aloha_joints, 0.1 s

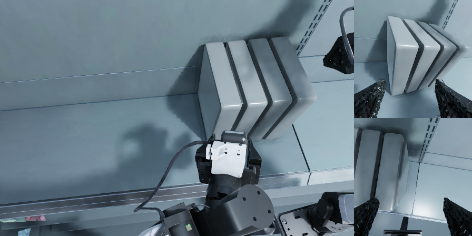R joints -14 77 99 -83 -7 -13, 280 -358 313, 48 1 -88, 0 -100 -1, 94. L joints -81 91 55 13 -49 -30, 195 -94 216, 84 -48 -27, -43 -88 21, 72. Camera 43 60 677, 45 -11 -89, -24 -97 0
[-1.410, 1.593, 0.959, 0.229, -0.857, -0.531, 0.77, -0.252, 1.349, 1.731, -1.456, -0.120, -0.230, 1.00]

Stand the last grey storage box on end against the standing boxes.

[-1.415, 1.585, 0.941, 0.184, -0.874, -0.526, 0.78, -0.252, 1.349, 1.731, -1.456, -0.120, -0.230, 1.00]
